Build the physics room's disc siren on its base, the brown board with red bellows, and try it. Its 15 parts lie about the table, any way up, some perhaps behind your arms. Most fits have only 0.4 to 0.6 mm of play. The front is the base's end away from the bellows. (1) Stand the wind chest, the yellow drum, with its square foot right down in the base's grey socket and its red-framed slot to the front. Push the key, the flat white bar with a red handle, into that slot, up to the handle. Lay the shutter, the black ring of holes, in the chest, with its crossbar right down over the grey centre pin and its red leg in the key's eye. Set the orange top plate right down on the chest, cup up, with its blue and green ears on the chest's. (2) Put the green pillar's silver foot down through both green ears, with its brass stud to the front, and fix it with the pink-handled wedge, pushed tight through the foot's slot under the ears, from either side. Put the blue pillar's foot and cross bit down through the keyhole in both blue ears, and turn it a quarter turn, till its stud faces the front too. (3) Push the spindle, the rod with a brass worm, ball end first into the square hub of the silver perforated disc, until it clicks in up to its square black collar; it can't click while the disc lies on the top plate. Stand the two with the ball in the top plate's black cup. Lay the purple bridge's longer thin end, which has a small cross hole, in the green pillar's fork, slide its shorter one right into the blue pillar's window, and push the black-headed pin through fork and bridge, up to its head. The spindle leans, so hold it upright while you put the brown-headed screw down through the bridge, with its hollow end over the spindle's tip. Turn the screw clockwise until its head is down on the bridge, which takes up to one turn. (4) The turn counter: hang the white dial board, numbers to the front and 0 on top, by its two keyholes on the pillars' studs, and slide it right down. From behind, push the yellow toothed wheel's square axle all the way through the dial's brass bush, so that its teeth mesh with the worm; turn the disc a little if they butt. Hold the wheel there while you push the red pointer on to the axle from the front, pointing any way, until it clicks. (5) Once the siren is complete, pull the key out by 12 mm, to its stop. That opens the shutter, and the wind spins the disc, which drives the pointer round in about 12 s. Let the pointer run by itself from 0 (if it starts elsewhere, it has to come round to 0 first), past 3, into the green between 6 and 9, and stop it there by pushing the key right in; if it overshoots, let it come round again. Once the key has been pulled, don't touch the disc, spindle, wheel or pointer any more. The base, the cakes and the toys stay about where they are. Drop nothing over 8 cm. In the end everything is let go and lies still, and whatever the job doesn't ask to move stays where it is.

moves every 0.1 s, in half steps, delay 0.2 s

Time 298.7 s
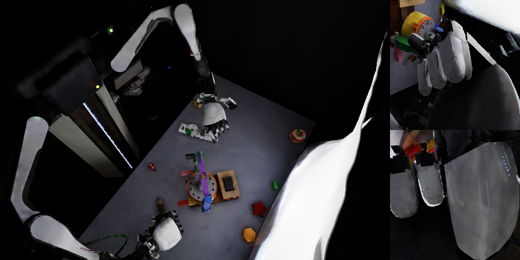C561 R470730280479567571405502470000 L524700355493591460512461409030

R492492525503496503500
R492476525
R496462519
R501468504
R503482495
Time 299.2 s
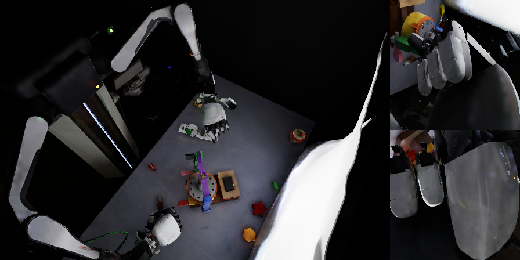C561 R468728285475565571406500466000 L524700355493591460512461409030

R501496494
hold
hold
hold
R502500500500500500539
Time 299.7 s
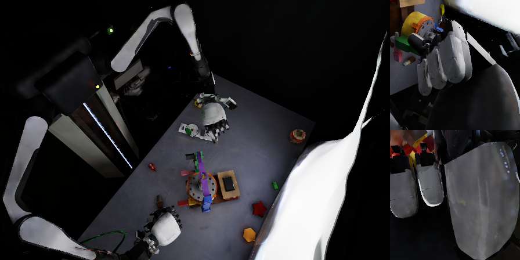C561 R469725284476566571405501468000 L524700355493591460512461409030

R502500500500500500539
R500500500500500500533
R500500500500500500520
R500500500500500500512
R500500500500500500508
R500500500500500500507
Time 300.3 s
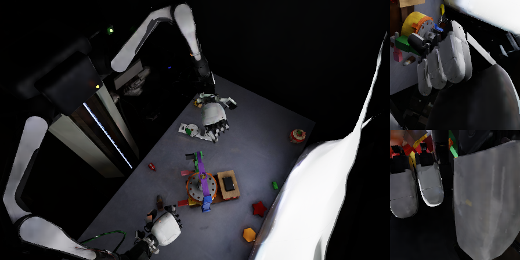C561 R469725284476566571405501468030 L524700355493591460512461409030

R500500500500500500506
R500500500500500500505
R505488487500500500505
R510474474500500500505
R514468464498500498505
R515468460497502497505
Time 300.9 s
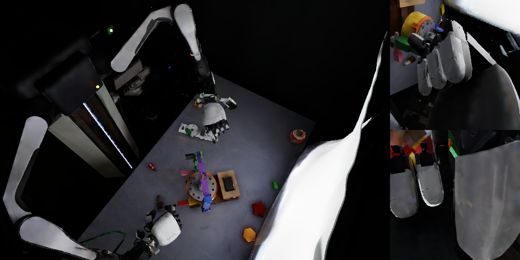C561 R469724283474565571406499467032 L524700355493591460512461409030

R508482473498502500505
R505492487498500500505
R501498496498500500505
R502498500500500498505
R500498500500500498505
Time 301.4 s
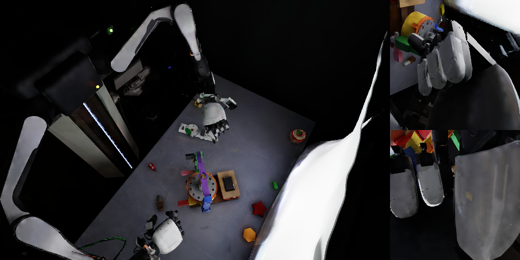C561 R471720278475566571405499467032 L524700355493591460512461409030

hold
hold
hold
R492494517499500504500
R486490536498500508500
R481492537493502521500
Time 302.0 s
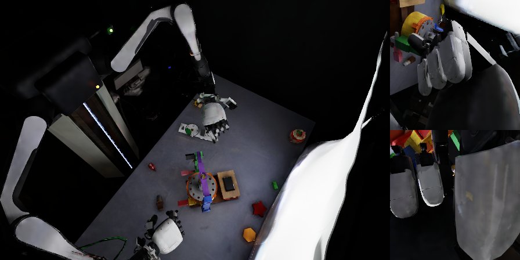C561 R470720279475567570405498468032 L524700355493591460512461409030

R482498527488504532500
R491508504481510530500
R499510494477514528500
R504512482474518525500
R511514478473522520500
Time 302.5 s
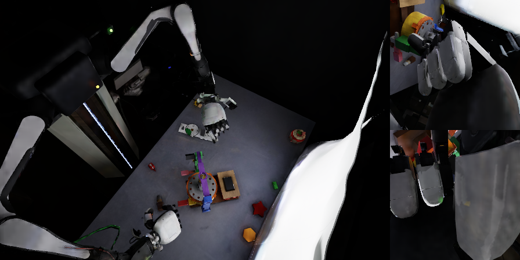C561 R466722282461567564408469476032 L524700355493591460512461409030

R517514471472524514500
R520514466469524509500
R527512463470526503500
R534510461470528495500
R538504460470526487500
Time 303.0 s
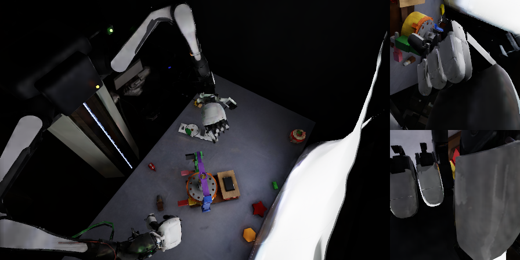C561 R469725275464575555411455503032 L524700355493591460512461409030

R542500460471522483500
R549490466475518474500
R553484473479512468500
R551474491486506464500
R547470503491496461500
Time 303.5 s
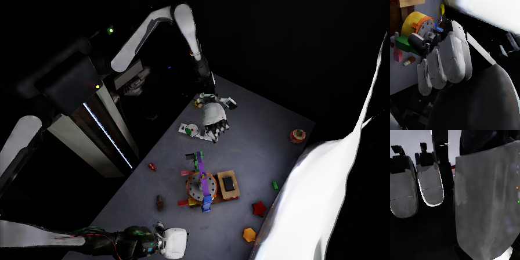C561 R480725265487590541408474528032 L524700355493591460512461409030

R535464527498486463500
R524462540504474466500
R506464553509466471500
R493468558509462478500
R474478560511462486500
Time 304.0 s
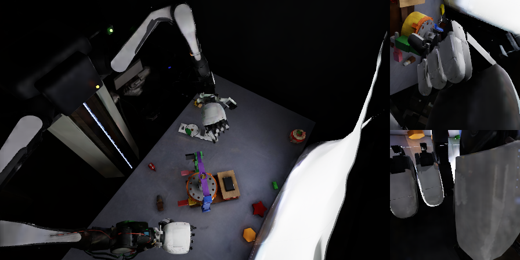C561 R488715273509590542401504513032 L524700355493591460512461409030

R462484559512462492500
R461494544510470502500
R465498529507476506500
R469500520505480507500
R469500520506480508500
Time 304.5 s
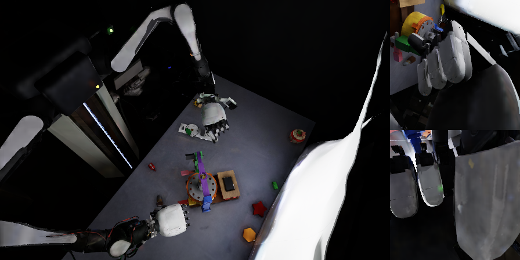C561 R480713285498586551401505488032 L524700355493591460512461409030

R462516512506480508500
R460528505505482507500
R459536501503486507500
R475522500503492505500
R488520499503496505500
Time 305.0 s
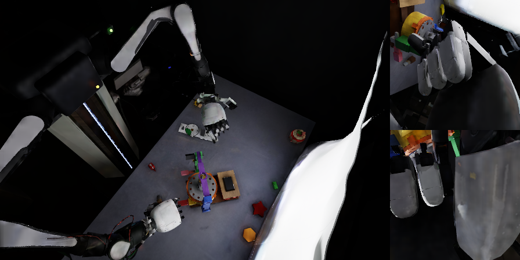C561 R471717288485583553404499473032 L524700355493591460512461409030

R495522495
R494526492501498504500
R494524492
R497518493502498502500
R497516495
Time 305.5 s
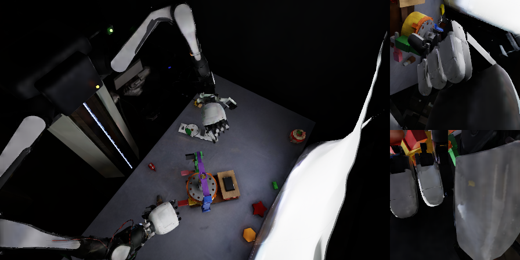C561 R469722286481582554404497471032 L524700355493591460512461409030

R497516495502498502500
R497516497
R498514498
R498508500
hold
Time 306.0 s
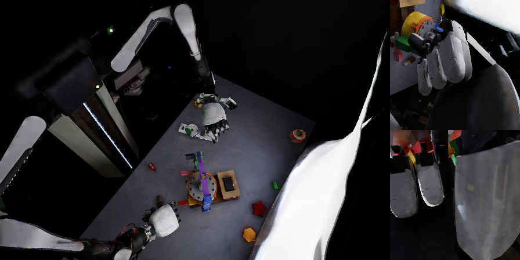C561 R468725285479581554405496470032 L524700355493591460512461409030

hold
hold
R498518510499502496500
R494532519496506489500
R486538524499504496500
R483532531
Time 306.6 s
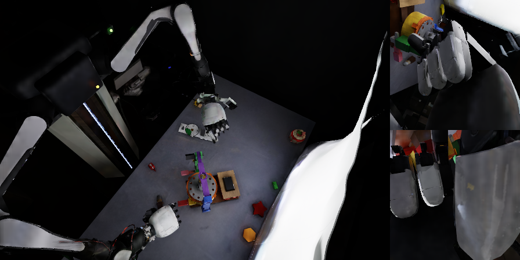C561 R469728285486584553404501473033 L524700355493591460512461409030

R493522523
R496516518
R498510510
R499504506
R500500502500500500465
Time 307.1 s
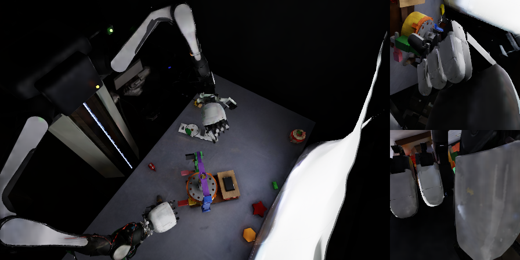C561 R467733289485583554404500473033 L524700355493591460512461409030

R500500500500500500465
R500500500500500500478
R500500502500500500483
R500500500500500500483
R500500500500500500483
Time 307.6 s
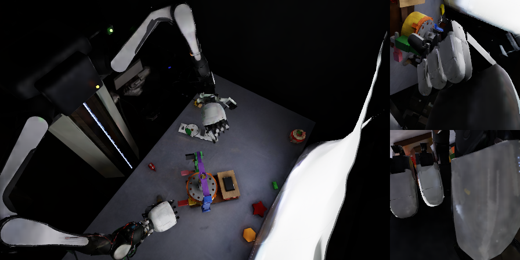C561 R467733290484583554404500473020 L524700355493591460512461409030

R500486500
R500474500
R500460498
R502452498
R503468497
R502486498
R500496498
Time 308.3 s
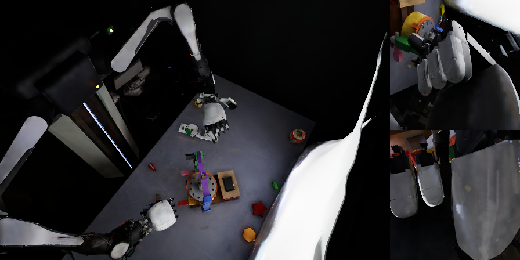C561 R467726290484583554404500473020 L524700355493591460512461409030

hold
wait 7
R505486515512508503490
R509472533523516507490
R513462542531520509490
R513460542532520512490
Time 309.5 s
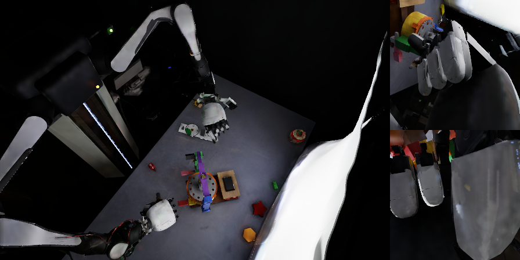C561 R468723293486576563402499480020 L524700355493591460512461409030

R513458540532520512490
R512458538532520512490
R512456536532518512490
R513458534532518512490
R515456532533518510490
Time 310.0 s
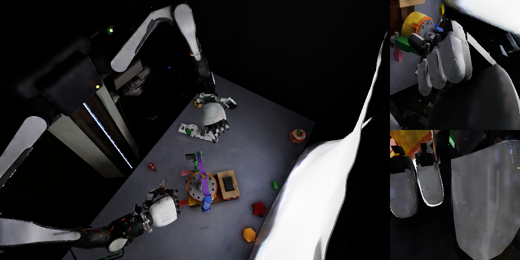C561 R472712302493553584400492497020 L524700355493591460512461409030

R514456530534518512490
R512454527534516512490
R513454525534516512490
R514454522534516512490
R514454522534516512490
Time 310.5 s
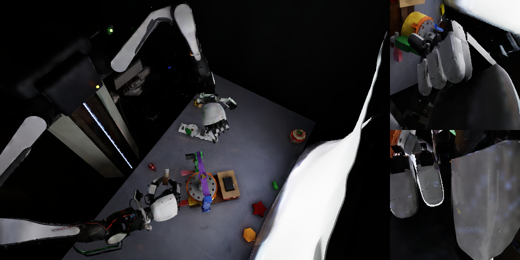C561 R476700309504525597402481509020 L524700355493591460512461409030

R514454520534514512490
R514454518534514512490
R515456514534514512490
R514456511536514512490
R512458511536514512490
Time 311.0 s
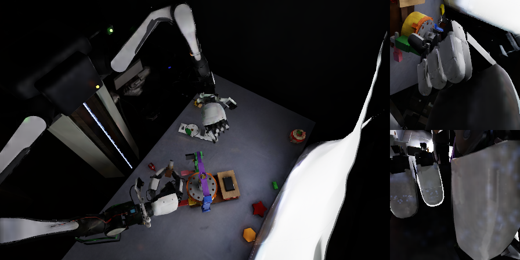C561 R480690312515498599406469514020 L524700355493591460512461409030

R512460509534514512490
R512460509534512514490
R513460507536512514490
R511462505536512512490
R512464503536512512490
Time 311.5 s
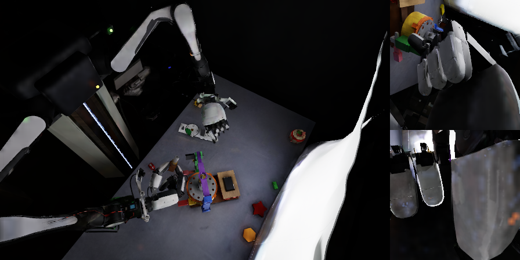C561 R484679313529470591412454513020 L524700355493591460512461409030

R512466503536512512490
R510466500536510512490
R510468500536510512490
R511470498534510512490
R508472500536510512490
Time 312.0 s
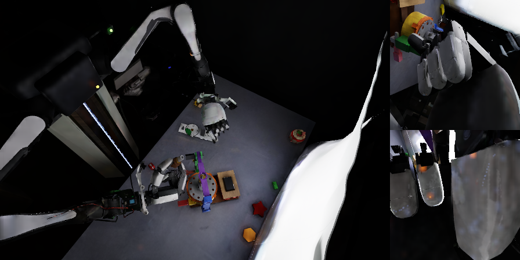C561 R487671312543447573419442506020 L524700355493591460512461409030

R508474500536508512490
R508476500536508512490
R509478498536508512490
R506480499538508515490
R506482501536508514490
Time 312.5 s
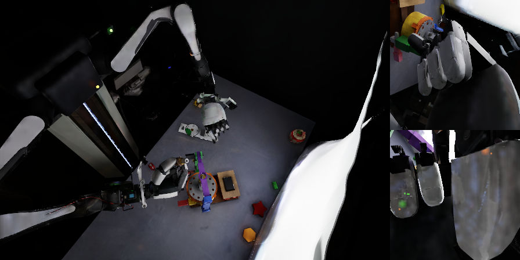C561 R490664310557432545427433491020 L524700355493591460512461409030

R506484501536506512490
R506484501538506513490
R503492505521504507490
R498496510506500501490
R499500506
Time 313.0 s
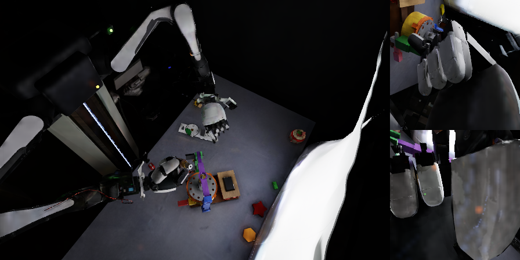C561 R492660309566428523432430478020 L524700355493591460512461409030

hold
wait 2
R504498499515502506490
R507492497530506511490
R505488503536506512490
R504488509538504513490
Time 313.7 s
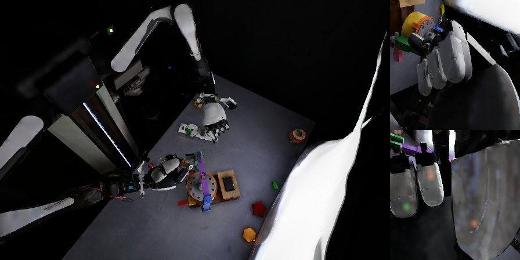C561 R493660308570429511434430471020 L524700355493591460512461409030

R504490511538502513490
R504492511538502513490
R503492513536504512490
R505494513536504512490
R505492515539502511490
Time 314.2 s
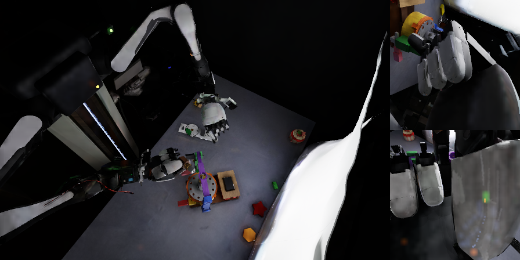C561 R494659308577438486440435454020 L524700355493591460512461409030

R505492515539502511490
R507494516536504512490
R509496516538504513490
R511494517538504513490
R511494515536504512490
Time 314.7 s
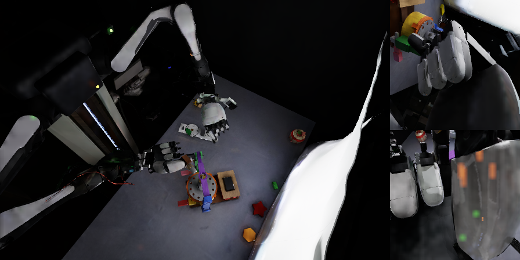C561 R496659309582459461444449435020 L524700355493591460512461409030

R514494511536504512490
R517496508536506512490
R519498504534508512490
R520498503534508512490
R522500495534510514490
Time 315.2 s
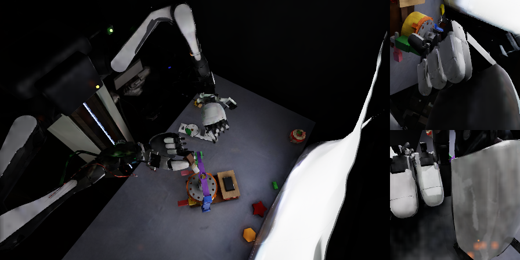C561 R499659311583482447445463425020 L524700355493591460512461409030

R525500491534512514490
R525502487532514513490
R524504487531514515490
R522506486531514515490
R522502485532514513490
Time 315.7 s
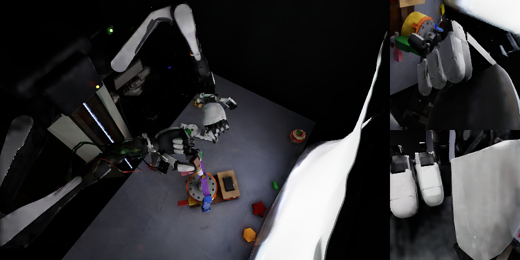C561 R504662308576515436439479423020 L524700355493591460512461409031

R522502485531514515490
R520504486531516515490
R517502488531516515490
R516502491531514515490
R514500493534514514490
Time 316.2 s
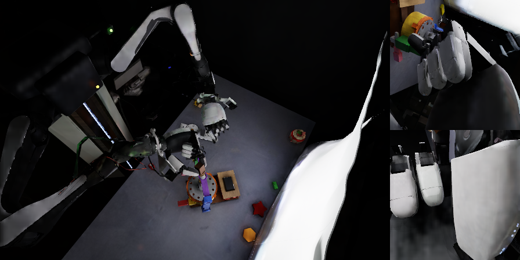C561 R507665305562545436432491428020 L524700355493591460512461409031

R513496495534514514490
R511496498533512516490
R510496502531512515490
R510500500519508506490
R509506498506504501490
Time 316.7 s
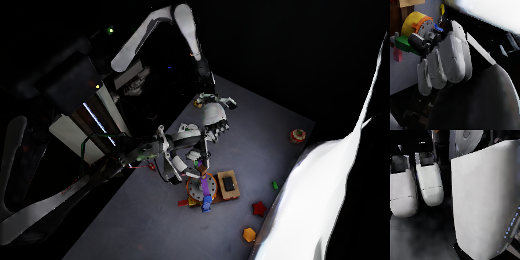C561 R508666305548569446425500434020 L524700355493591460512461409031

R504512499
R502514502
R502506502
hold
hold
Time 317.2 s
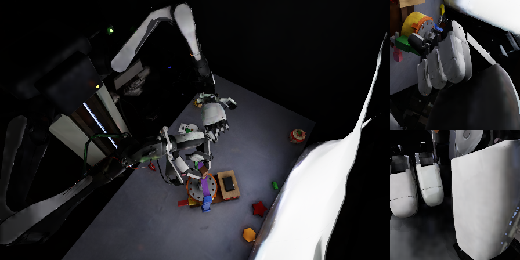C561 R509667305546571446424501435020 L524700355493591460512461409031

hold
L498502483503502513500
L494502464504504526500
L497498444503504531500
L495498433503504533500
L495500425503504533500
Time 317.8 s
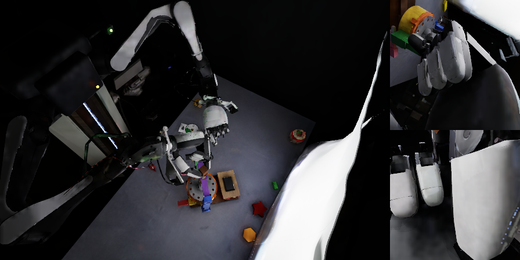C561 R509667305547571447424501435020 L522700348474589462518466408031

L493500423505504534500
L498502448502504519500
L502502445502506517500
L499502434505506532500
L507500444502504519500
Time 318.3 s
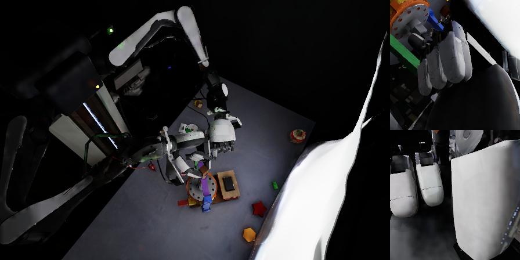C561 R509667305547571447424501435020 L520700336452581466522474406031

L508502440502506517500
L503500433505508530500
L504498421505508530500
L498502428504510526500
L489504440504510519500
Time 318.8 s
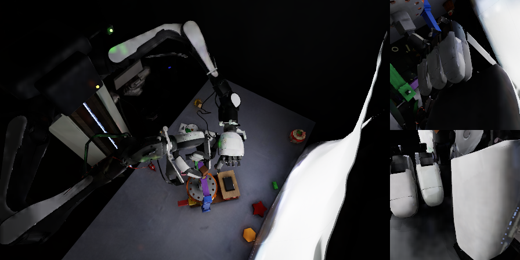C561 R509667305547571447424501435020 L522698323432567470527484405031

L485504451503508515500
L482500461503506513500
L482500469504506511500
L485500474502504509500
L488500479501504506500
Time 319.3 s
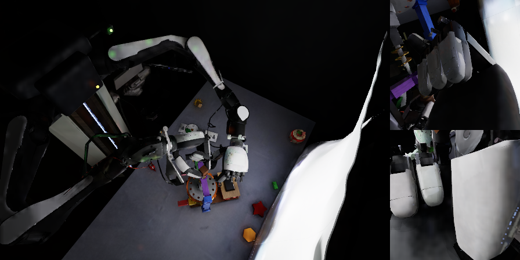C561 R509667305547571447424501435020 L519698313421557475524491403031

L489500483501504506500
L491500486501502506500
L491500486501502506500
L491498488501502506500
L492498490
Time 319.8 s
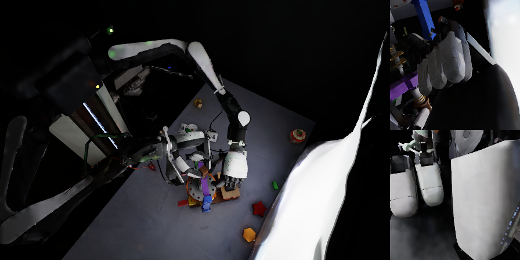C561 R509667305547571447424501435020 L517697309417552477523494403031

L495500495
hold
hold
hold
L488508497
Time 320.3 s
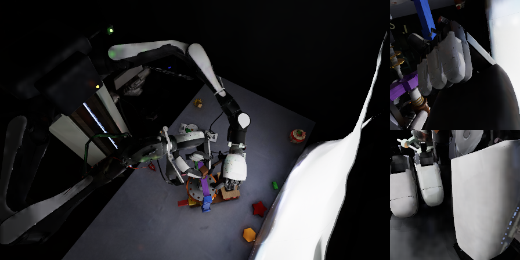C561 R509667305547571447424501435020 L517697308417551478522494403031

L479512495
L474514496502502500500
L478510499
L486508499
L488510499
L486510499
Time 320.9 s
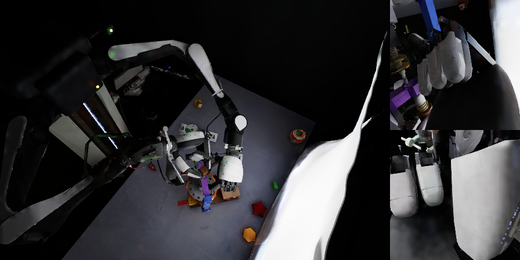C561 R509667305547571447424501435020 L513699307417551478522494403031

L484508498
L486508499
L486508499
L490508500
L494504501
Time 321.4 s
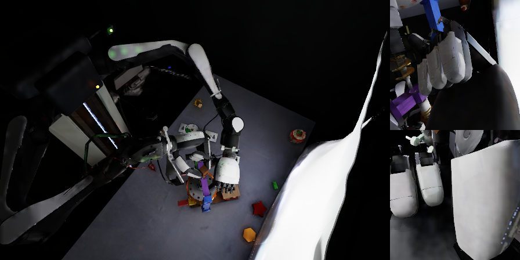C561 R509667305547571447424501435020 L510701306417551479521494403031

L498502502
L498502502502500500468
L500502502502500500468
L500502502500500500480
L500500502500500500490
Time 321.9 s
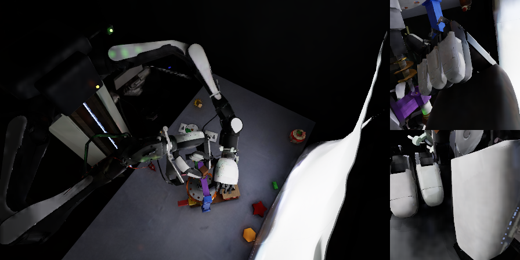C561 R509667305547571447424501435020 L510701306417551479522495403014

L500502502500500500490
L498502502500500500490
hold
hold
hold
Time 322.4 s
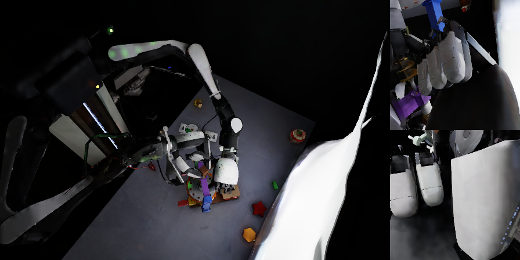C561 R509667305547571447424501435020 L510701306417551478522495403014

hold
L500500498504500501490
L499500496508500502490
hold
hold
hold
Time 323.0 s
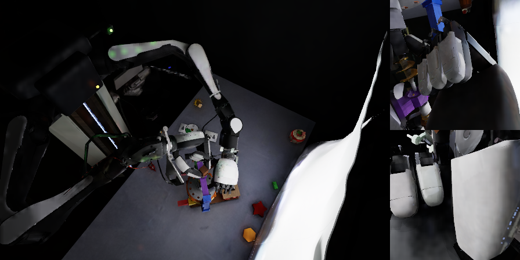C561 R509667305547571447424501435020 L510701306417551480522497403014

hold
R497502503
R495506505
R495504505
R497504505
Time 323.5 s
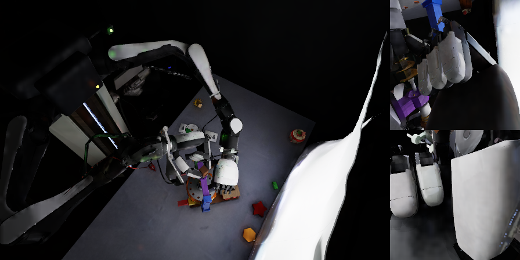C561 R509668305547570446424501435020 L510701306417551480522498403014

hold
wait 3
R500502500
R500504500499500504490
R500506500
R502508500
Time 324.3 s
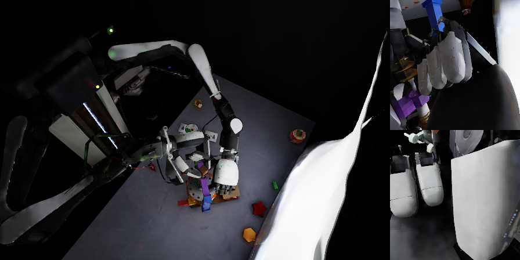C561 R509669306546571447424500435020 L510701306417551480522498403014

R502506498
R500508498
R500508498
R500506498
R500508498
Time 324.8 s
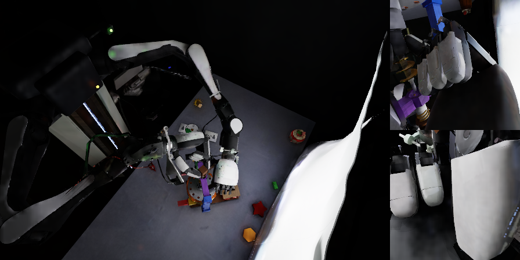C561 R509670306546571446424500435020 L510701306417551480522498403014

R500508498
R500506498
hold
hold
hold
